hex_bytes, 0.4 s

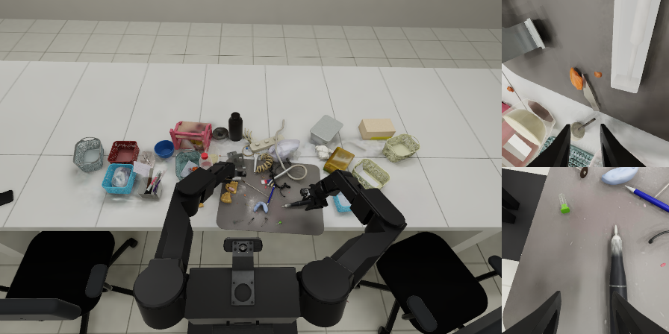R 280 1129 585, -50 86 -9, -19 0 98, 45. L -121 1190 785, -30 84 46, -6 46 -88, 26. Camera 1212, 2 82 57, 100 -3 0

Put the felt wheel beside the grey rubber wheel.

8008008008008008008AE809805811800800800B96
